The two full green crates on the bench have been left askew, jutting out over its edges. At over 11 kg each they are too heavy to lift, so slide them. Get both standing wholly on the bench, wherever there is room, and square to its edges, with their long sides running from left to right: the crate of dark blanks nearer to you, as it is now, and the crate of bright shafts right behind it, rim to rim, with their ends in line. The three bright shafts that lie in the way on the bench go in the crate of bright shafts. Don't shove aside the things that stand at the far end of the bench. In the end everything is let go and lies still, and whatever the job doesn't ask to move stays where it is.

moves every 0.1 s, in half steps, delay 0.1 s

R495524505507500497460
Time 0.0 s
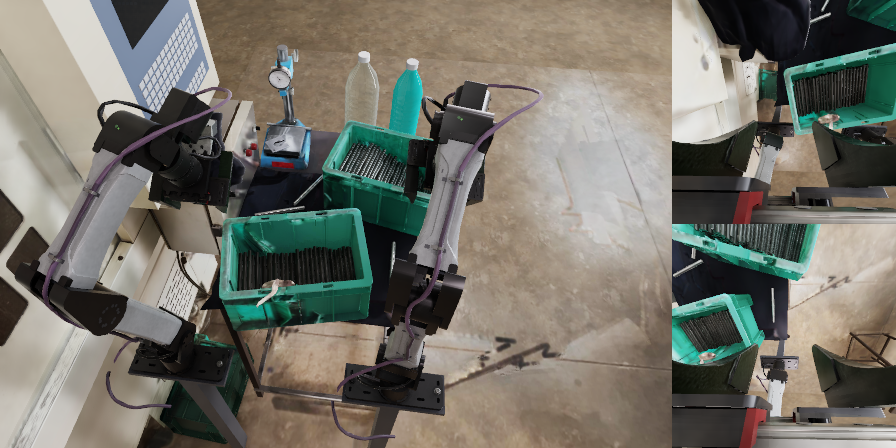C552 R550664394503590544599504486087 L436663389505589546599501488087

R490550510515500497460
R485568515522502494467
R485558526530502492490
R488550539537504489494
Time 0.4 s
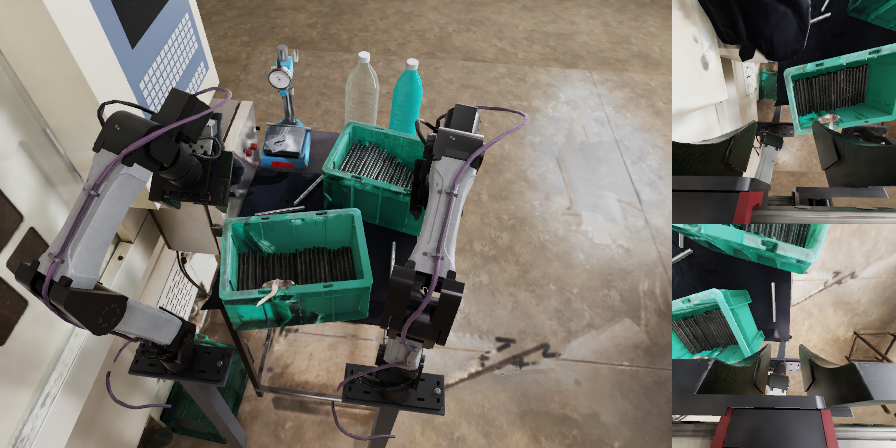C552 R547677392501590543599505487042 L436663389505589546599501488087

R498530540532504490500
R498534540528506491500
R498538542528506491500
R491556537526506493500
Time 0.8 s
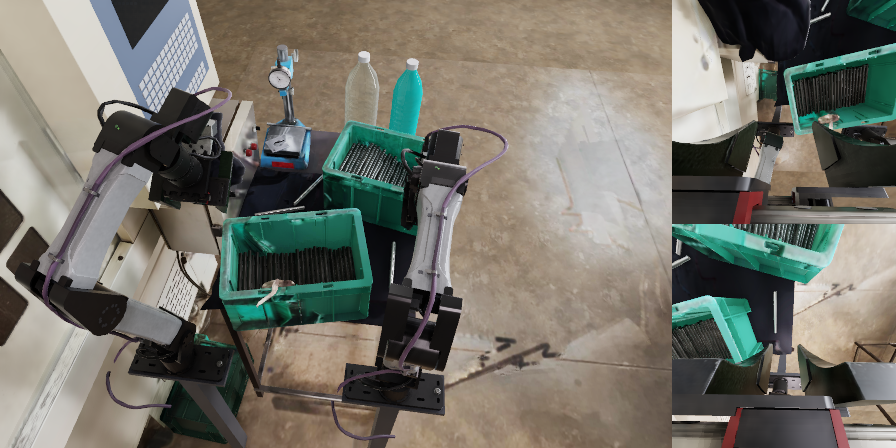C552 R544688395503586551599504487039 L436663389505589546599501488087

R496534532522506492500
R499530536522506492500
R498534540522506494500
R492556533517504495500
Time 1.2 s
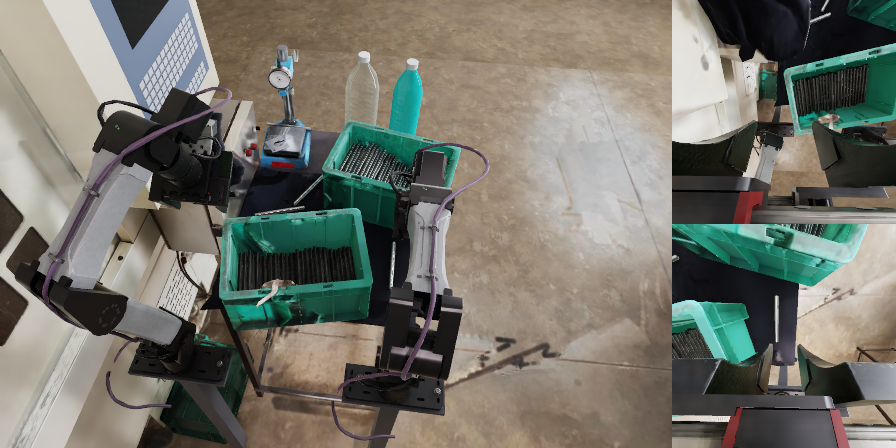C552 R542699397505584554599503487039 L436663389505589546599501488087

R495538527515504495500
R494536533517504495500
R492540539517506495500
R487554534515506497500
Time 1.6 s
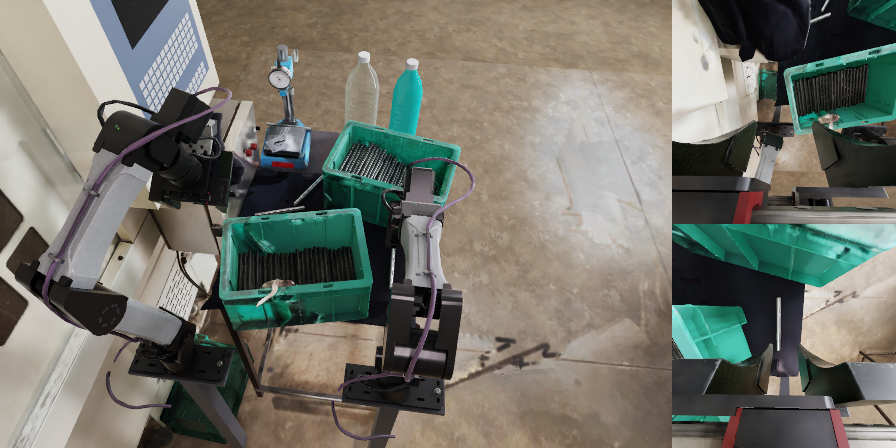C552 R539709399505583556599502488039 L436663389505589546599501488087

R490548531511506496500
R494538531513506496500
R498526532515506497500
R499522526513506496500
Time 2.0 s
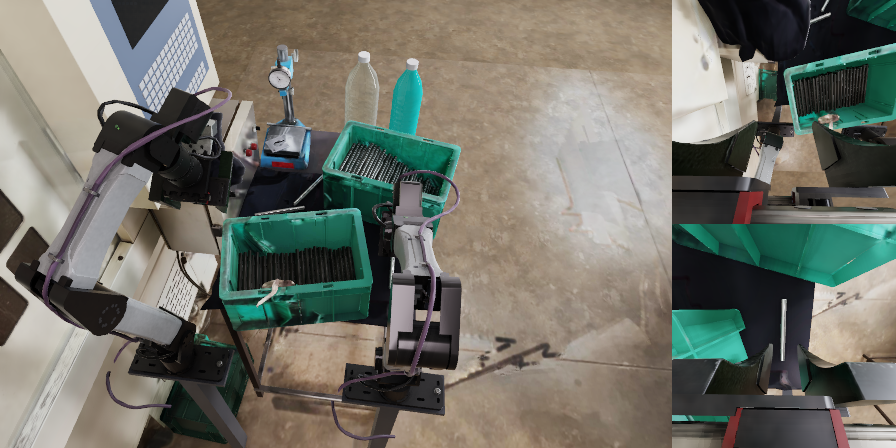C552 R537719401506582557599502488039 L436663389505589546599501488087

R500518522511506496500
R500514520511504498500
R501512518509504498500
R501512515507504497500
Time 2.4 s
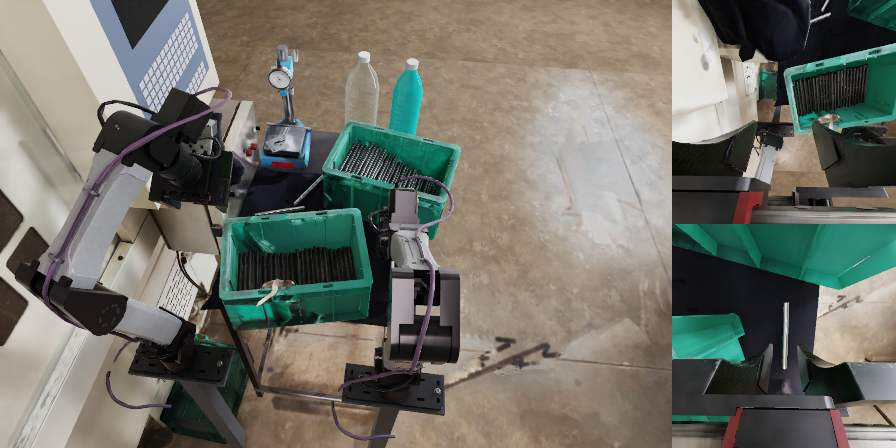C552 R536723402506580559599502487039 L436663389505589546599501488087

R499512514507504497500
R500514512507504497500
R502510511505504497500
R504504511505504497500
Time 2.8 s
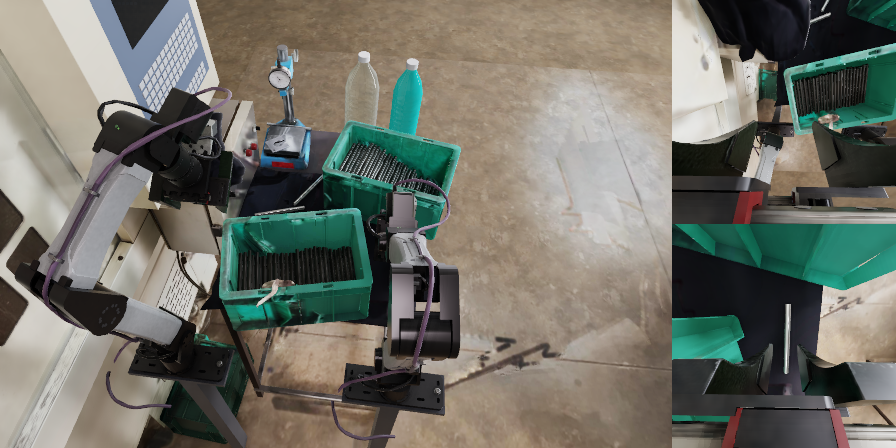C552 R535726403506580560599501488039 L436663389505589546599501488087

R504498511505504497500
R504498509504504499500
R505498507
R505498507
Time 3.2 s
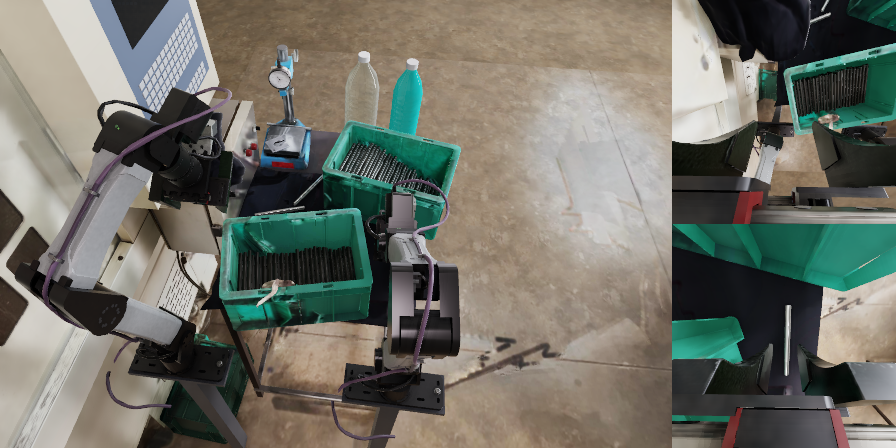C552 R535726403507579561599501487039 L436663389505589546599501488087

R503500505
R504500503
hold
hold
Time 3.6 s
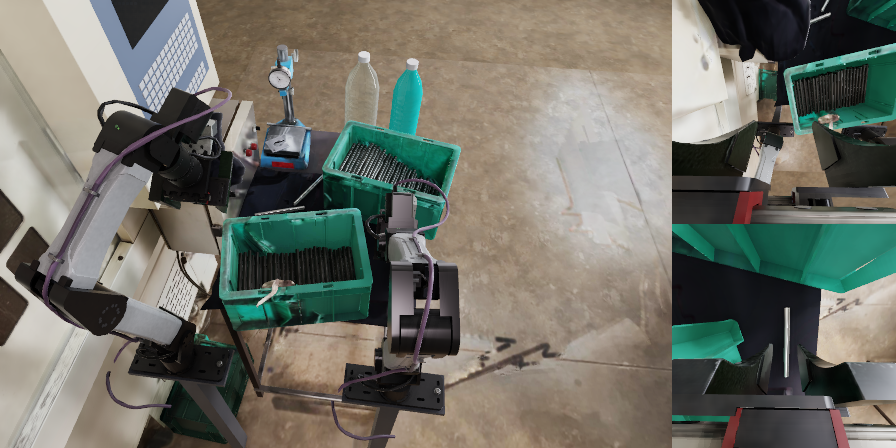C552 R535726404508578562599501486039 L436663389505589546599501488087

hold
hold
R504514501
R507530503500502500500
R507544503
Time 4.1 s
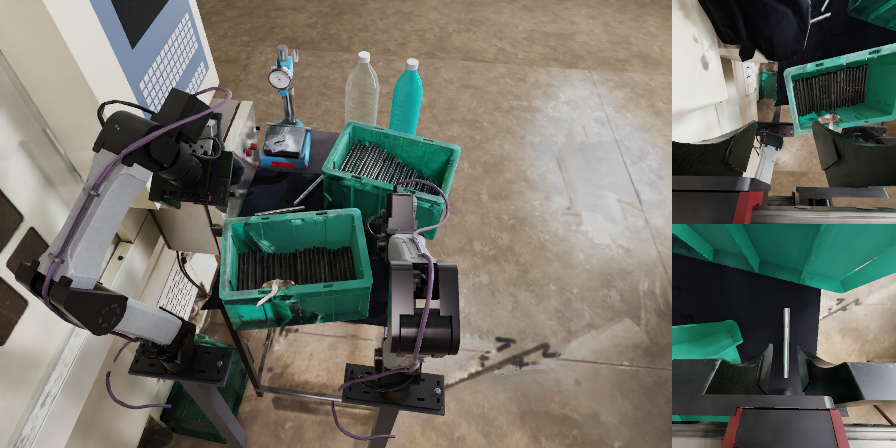C552 R535727404508578561599501486039 L436663389505589546599501488087

R505548505
R504534511
R505522515508502500500
R504522503
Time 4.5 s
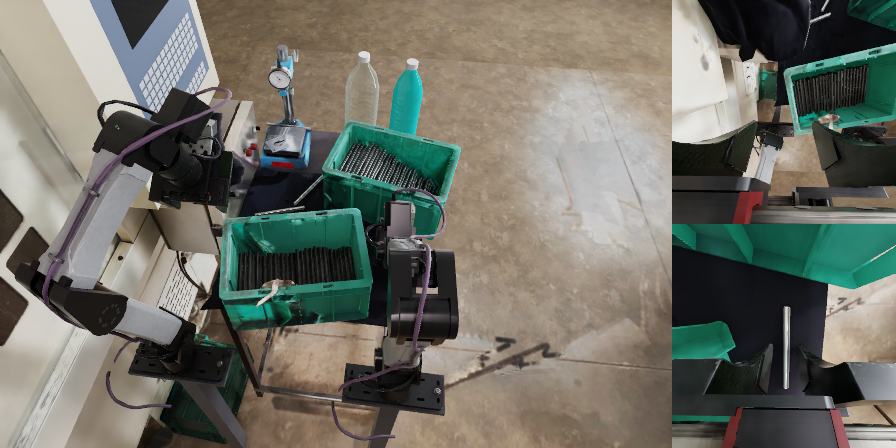C552 R536733405509578562599501486039 L436663389505589546599501488087

R502522490
R501522484492500500500
R500524480489500502500
R500524480487500502500
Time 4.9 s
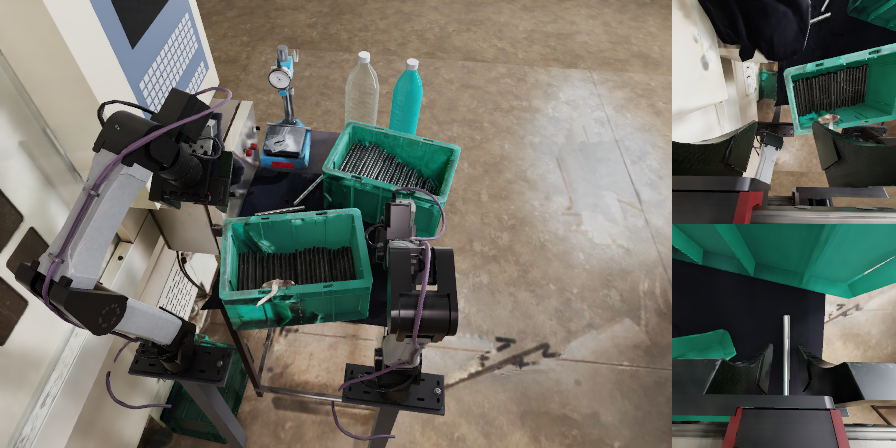C552 R536733407509575566599501485039 L436663389505589546599501488087

R500524478487500502500
R500524478487500502461
R500524478487500502461
R498524477487498504481
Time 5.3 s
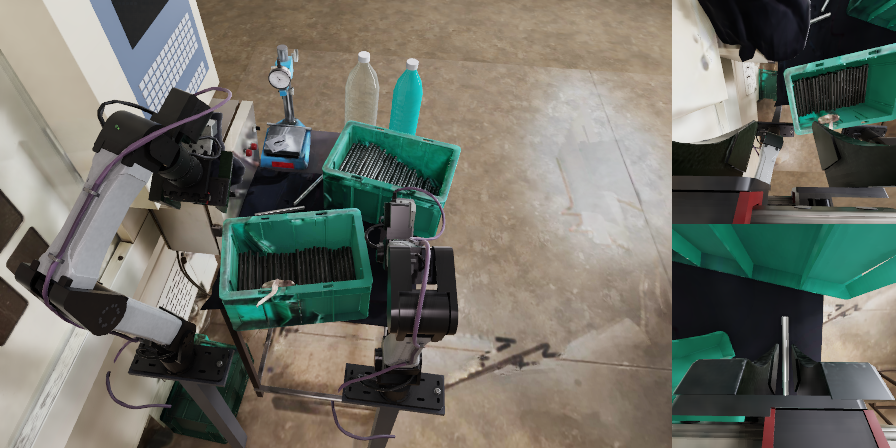C552 R536733408511574566599500484015 L436663389505589546599501488087

R497524475487498504491
R497524475487498502491
R497524475487498502491
R499506475487498502491
R497488475487498504491
R499450473487498504491
R501410476487498502491
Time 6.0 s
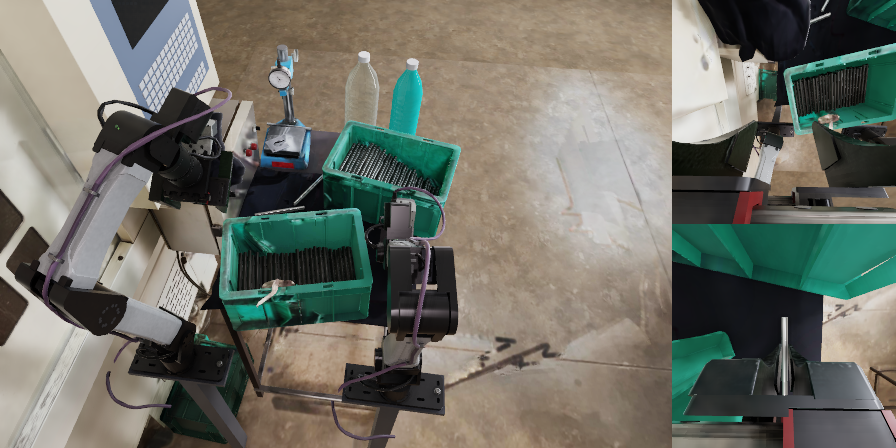C552 R536733407510575565599500484010 L436663389505589546599501488087

R505368483493498503491
R509338496
R513330494506498501491
R511336484
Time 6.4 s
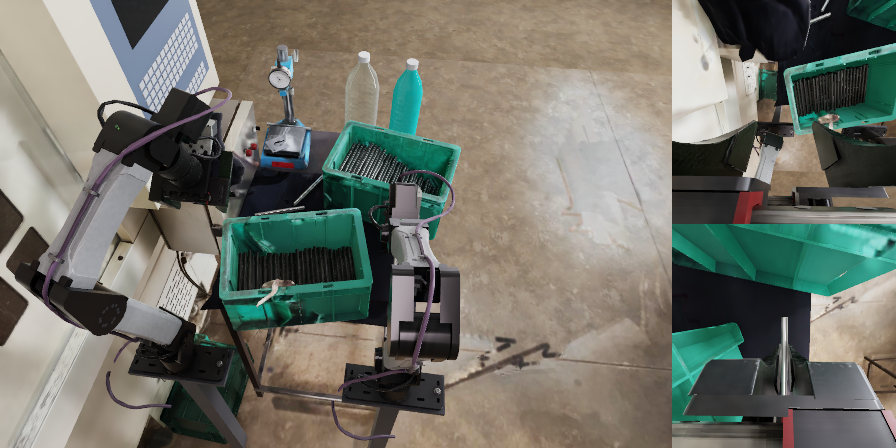C552 R538717405511578561598500482010 L436663389505589546599501488087

R509342485500494500491
R508342489500494500491
R502356523504496499491
R498378555504498499491
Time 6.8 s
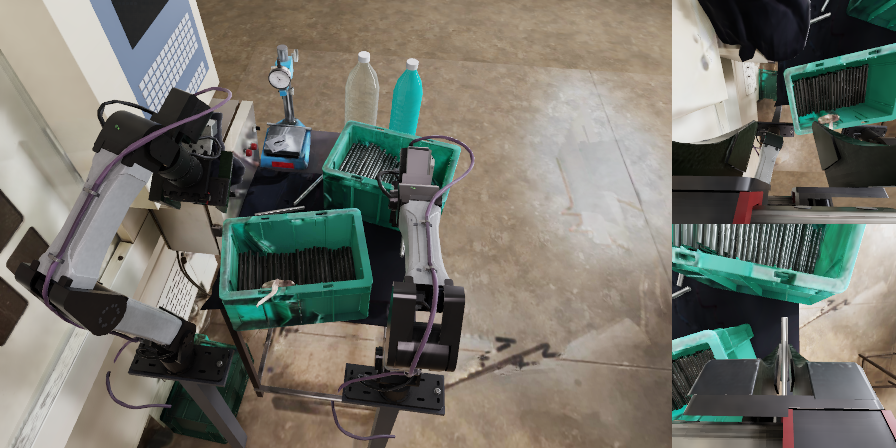C552 R540694407512577563598501481010 L436663389505589546599501488087

R492428574502500498491
R489458579502504498491
R487466579509506498491
R490460586513508496491
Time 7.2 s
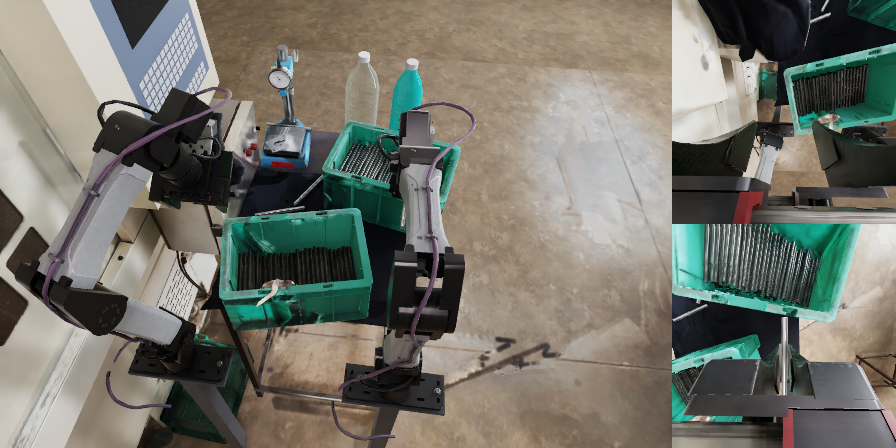C552 R540687418512579561598500481010 L436663389505589546599501488087

R494452595519510496491
R493450600521510496491
R495450577521508496491
R497448581523508496491
